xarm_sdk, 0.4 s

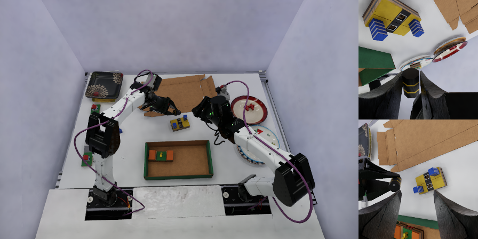R 344 -103 186, 82 32 -48, -4 -80 -60, 47. L 378 9 132, 13 -51 -85, 85 -39 36, 24. Camera -158 4 953, 51 -2 -86, -3 -100 1
right.set_servo_cartesian([344.5, -103.4, 186.4, -128.8, -39.7, -41.4])
right.set_gripper_position(429)
left.set_servo_cartesian([378.3, 9.4, 131.6, 157.0, 22.5, 56.3])
left.set_gripper_position(218)

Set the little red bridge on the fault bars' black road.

right.set_servo_cartesian([368.6, -212.0, 144.8, -140.7, -52.7, -29.6])
left.set_servo_cartesian([297.5, 18.8, 127.6, 160.3, 5.4, 38.7])
left.set_gripper_position(0)
